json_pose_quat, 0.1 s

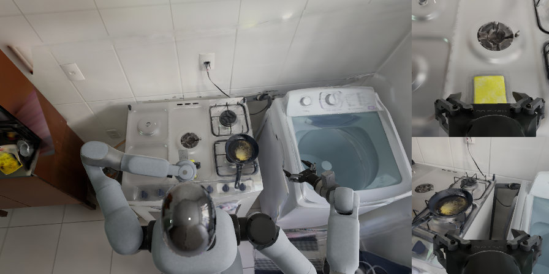R 298 -468 182, 76 30 -58, 38 -93 0, 102. L 386 38 51, 46 3 -89, 6 -100 0, 102. Camera -124 -38 1278, 48 -3 -88, -7 -100 -1
{"right": {"position": [0.298, -0.468, 0.182], "rotation": [0.086, -0.872, -0.171, -0.451], "gripper": 0.102}, "left": {"position": [0.386, 0.038, 0.051], "rotation": [0.006, -0.971, -0.027, -0.235], "gripper": 0.102}}

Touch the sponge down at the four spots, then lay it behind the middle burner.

{"left": {"position": [0.383, 0.033, 0.049], "rotation": [0.008, -0.972, -0.028, -0.234]}}
